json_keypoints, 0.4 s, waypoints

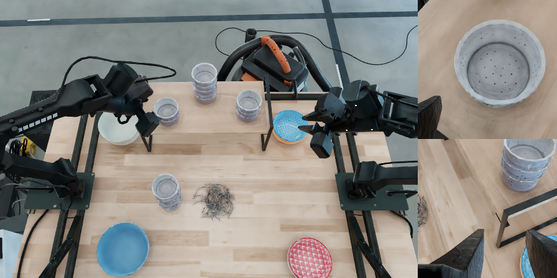R 105 -239 289, 32 66 -67, 90 -43 1, 27. L 187 189 231, 34 -49 -80, -82 -57 0, 79. Camera -298 4 1022, 44 2 -90, 0 -100 -2
{"right": {"points": [66.2, -319.1, 369.8, 83.7, -229.2, 288.7, 126.5, -249.4, 289.3]}, "left": {"points": [146.1, 248.6, 326.7, 146.4, 161.5, 230.6, 227.6, 217.3, 230.8]}}

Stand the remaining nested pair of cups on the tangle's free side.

{"right": {"points": [66.2, -318.9, 369.6, 83.1, -228.9, 288.4, 126.9, -249.5, 289.1]}, "left": {"points": [166.1, 217.3, 279.9, 165.7, 129.5, 184.1, 247.9, 186.2, 183.8]}}
